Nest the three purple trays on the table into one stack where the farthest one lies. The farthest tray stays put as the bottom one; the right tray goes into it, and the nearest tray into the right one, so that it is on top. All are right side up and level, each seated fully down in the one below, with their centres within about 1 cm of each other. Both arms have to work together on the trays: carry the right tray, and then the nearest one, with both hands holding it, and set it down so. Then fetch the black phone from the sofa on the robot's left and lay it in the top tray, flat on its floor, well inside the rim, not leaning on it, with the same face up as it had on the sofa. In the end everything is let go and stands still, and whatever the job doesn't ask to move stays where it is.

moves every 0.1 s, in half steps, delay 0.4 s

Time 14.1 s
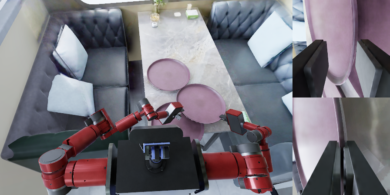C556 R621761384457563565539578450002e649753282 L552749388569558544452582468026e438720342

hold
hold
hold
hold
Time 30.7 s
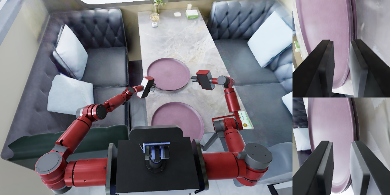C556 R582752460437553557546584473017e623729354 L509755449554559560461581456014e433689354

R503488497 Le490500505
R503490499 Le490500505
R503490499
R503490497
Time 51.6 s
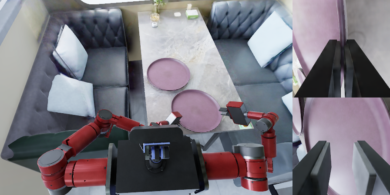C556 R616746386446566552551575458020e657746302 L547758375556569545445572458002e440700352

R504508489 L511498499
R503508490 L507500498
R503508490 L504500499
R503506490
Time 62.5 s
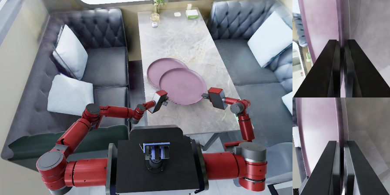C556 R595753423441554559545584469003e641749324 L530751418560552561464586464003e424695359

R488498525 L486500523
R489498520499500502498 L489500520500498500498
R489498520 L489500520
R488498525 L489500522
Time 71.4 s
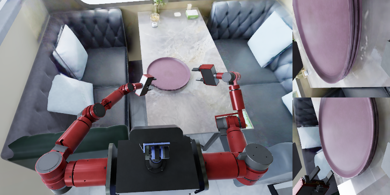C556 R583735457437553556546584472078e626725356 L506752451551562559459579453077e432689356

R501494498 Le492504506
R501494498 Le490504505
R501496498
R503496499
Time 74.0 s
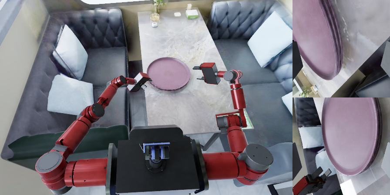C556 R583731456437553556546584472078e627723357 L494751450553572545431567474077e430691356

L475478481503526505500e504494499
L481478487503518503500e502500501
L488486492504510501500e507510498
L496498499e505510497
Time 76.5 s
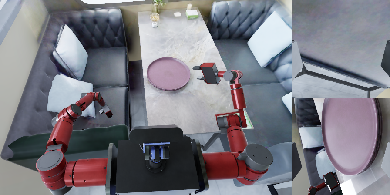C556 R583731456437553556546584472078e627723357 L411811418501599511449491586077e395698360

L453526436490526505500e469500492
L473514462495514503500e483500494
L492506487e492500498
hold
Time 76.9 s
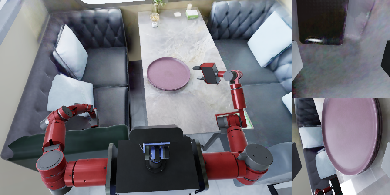C556 R583731456437553556546584472078e627723357 L391824397491600502484497599077e384699358

hold
hold
hold
L500516500e508516501
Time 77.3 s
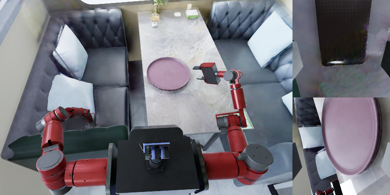C556 R583731456437553556546584472078e627723357 L386827390490599499494500600077e380700357

L501548503e524548497
L503554503e527556496
L503530499e514530496
L501508496
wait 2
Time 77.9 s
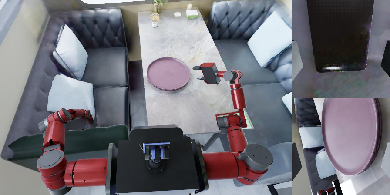C556 R583731456437553556546584472078e627723357 L386833391490599500493500600077e382704356

hold
hold
L501504503
L501506503
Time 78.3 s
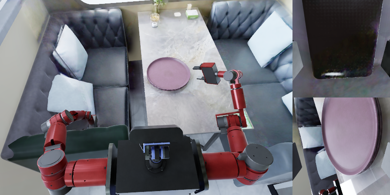C556 R583731456437553556546584472078e627723357 L386835391490599499494500600077e384707356

L500504500
L500504500
L502506501
L502508501
L500508500
L501506498
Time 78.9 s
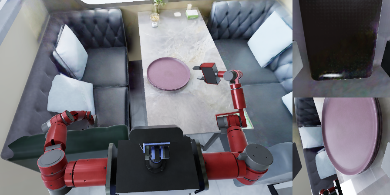C556 R583731456437553556546584472078e627723357 L386836391490599500494500600077e384708356

L503504499
L502504501
L500504500
L500506500
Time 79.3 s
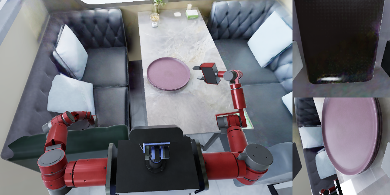C556 R583731456437553556546584472078e627723357 L386837391490599499494500600077e385710356

L500506500
L501504498
L501504498
L500506500
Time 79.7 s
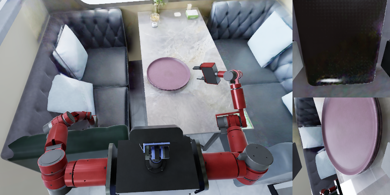C556 R583731456437553556546584472078e627723357 L386838392490599499494500600077e385711356

L502506501
L503504499
hold
hold
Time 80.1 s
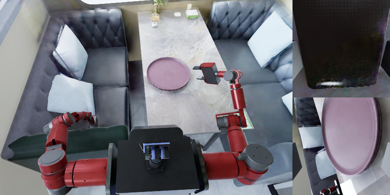C556 R583731456437553556546584472078e627723357 L386839391490599499494500600077e385712355

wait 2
L500500500499502502460
L500500500499502502460
L500500500500500500460
L500500500500500500460
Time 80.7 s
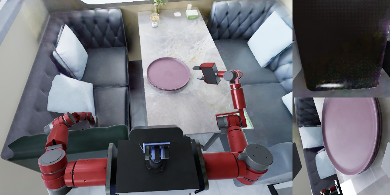C556 R583731456437553556546584472078e627723357 L386840391490599499494500600077e385713355

L500500500500500500460
L499494502
L500486506
L499478510
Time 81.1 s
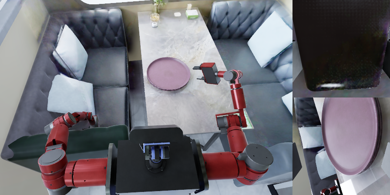C556 R583731456437553556546584472078e627723357 L386840392489599499494500600075e386712355

L499474510
L499476510
L498474512
L498474512
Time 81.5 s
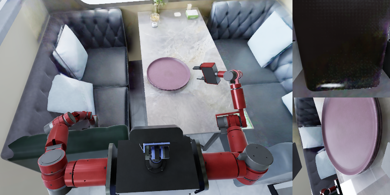C556 R583731456437553556546584472078e627723357 L386838392489599499495500600075e386711356

L499476510
L500486506
L499496504
hold
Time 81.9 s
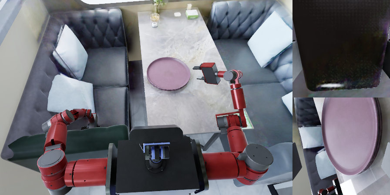C556 R583731456437553556546584472078e627723357 L386833394489599499495500600075e385707357

hold
hold
L501498503e500500500
L506496513503494499490e504500501
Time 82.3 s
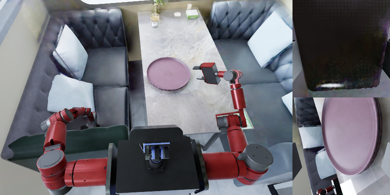C556 R583731456437553556546584472078e627723357 L386830395489599499495500600075e385705357

L513490523504488499490e510500503
L519484533506484500490e516500503
L527478545507480498490e522498505
L533472553509476499490e525498506
L539466561511470497490e530498505
L548458564513466494490e534496507
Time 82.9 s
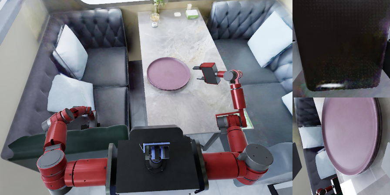C556 R583731456437553556546584472078e627723357 L388829398489599501488498599075e386705357

L555452569513464492490e536494505
L561444572513462492490e541496505
L567438572514458490490e543496504
L575430573515456486490e545494504
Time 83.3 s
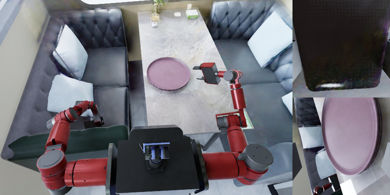C556 R583731456437553556546584472078e627723357 L395822410491599506467492594075e392704358

L578424570514454483490e546492502
L582416565513452481490e548492501
L588414558513452479490e549488499
L590406554512452477490e551488498
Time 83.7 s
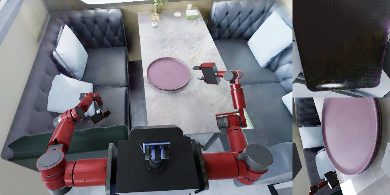C556 R583731456437553556546584472078e627723357 L408810425495599513438487577075e401703359

L590404546509452473490e552488496
L591398538507452471490e554486495
L591396530505454470490e553484492
L585398523504456470490e554482490
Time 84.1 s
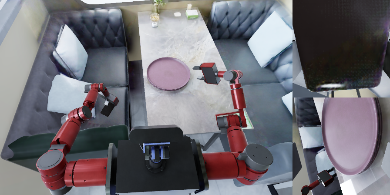C556 R583731456437553556546584472078e627723357 L426792438504597522412493547075e411701359

L587396516503458465490e552486490
L582396508500460466490e547490486
L575402501498462468490e542484486
L568406497498464468490e540486486
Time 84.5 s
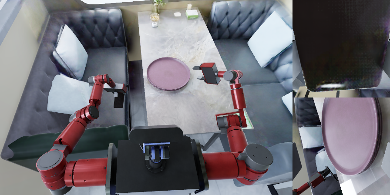C556 R583731456437553556546584472078e627723357 L444770446515594530401512511076e422699358

L562412491495468469490e540490486
L557418487495472471490e536486486
L549422486494474473490e532488485
L545430483494478473490e530490487
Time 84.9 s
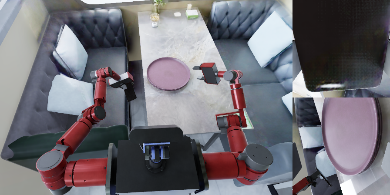C556 R583731456437553556546584472078e627723357 L461748447528589537409537481076e431696355

L537440485495482477490e525492487
L530452485494484481490e520492490
L523462488496488486490e516494490
L516472490497492491490e513496494
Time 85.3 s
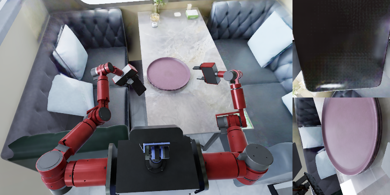C556 R583731456437553556546584472078e627723357 L473731445539583540425554461076e439693352

L508484494498496493490e508498496
L503494499e503500499
hold
hold
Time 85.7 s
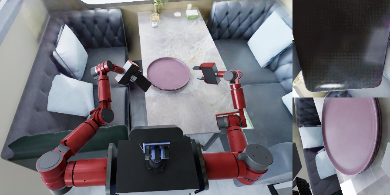C556 R583731456437553556546584472078e627723357 L478722442545579541437561452076e443692350

hold
hold
R496504499501498496500e497498501
R484514497504494482500e491500503
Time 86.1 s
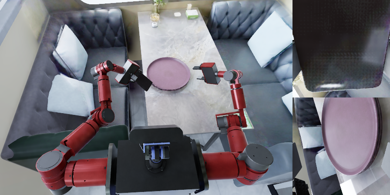C556 R583731456437553556546584472078e627723357 L479720441547578542439562451076e443692350

R469526492509488467500e480502504
R456532486517482455500e472508501
R443534481523476442500e466510501
R428532476526472433500e457510503
R414520472531468430500e451510501
R400506465537462430500e446514497
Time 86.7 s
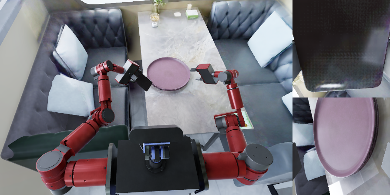C556 R579735455444561555562575480078e624723357 L479720441547578542439562451076e443692350

R386494455541458431500e442514496
R373482444544456435500e441514493
R364470433546456442500e442514490
R360460419550458449500e443514488
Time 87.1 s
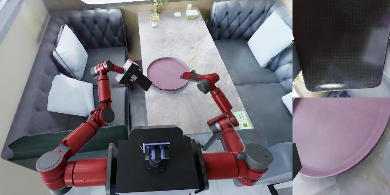C556 R564739451466572561593535510078e615725357 L479720441547578542439562451076e443692350

R364458407548460457500e446514486
R374458402543462464500e450512486
R390458405538466474500e456510486
R411464412531472481500e464508486
